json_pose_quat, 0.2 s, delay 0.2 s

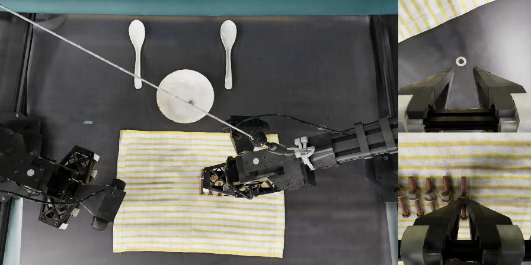R -63 -72 21, 0 -1 -100, -3 -100 1, 4. L -81 261 35, -1 -1 -100, -94 35 1, 24. Camera -162 6 797, 27 1 -96, 2 -100 -1
{"right": {"position": [-0.063, -0.072, 0.021], "rotation": [0.004, 1.000, -0.014, -0.001], "gripper": 0.004}, "left": {"position": [-0.081, 0.261, 0.035], "rotation": [0.006, 0.572, -0.820, -0.001], "gripper": 0.024}}

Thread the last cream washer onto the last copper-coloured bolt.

{"right": {"position": [-0.063, -0.071, 0.016], "rotation": [0.004, 1.000, -0.014, 0.001], "gripper": 0.016}, "left": {"position": [-0.082, 0.261, 0.035], "rotation": [0.006, 0.572, -0.821, -0.001], "gripper": 0.025}}
